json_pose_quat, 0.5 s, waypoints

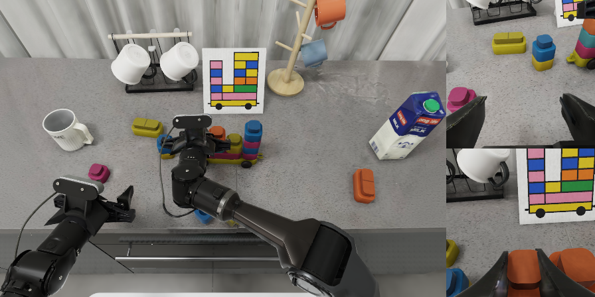R 423 59 128, 90 -3 -43, -4 -100 0, 25. L 262 239 128, 87 -16 -47, -19 -98 -2, 64. Camera -3 5 697, 55 -1 -84, 0 -100 1
{"right": {"position": [0.423, 0.059, 0.128], "rotation": [0.009, 0.845, -0.016, 0.534], "gripper": 0.025}, "left": {"position": [0.262, 0.239, 0.128], "rotation": [0.042, 0.854, -0.086, 0.511], "gripper": 0.064}}

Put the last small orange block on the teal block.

{"right": {"position": [0.423, 0.059, 0.131], "rotation": [0.010, 0.845, -0.016, 0.534], "gripper": 0.040}, "left": {"position": [0.264, 0.209, 0.124], "rotation": [0.073, 0.842, -0.128, 0.519]}}
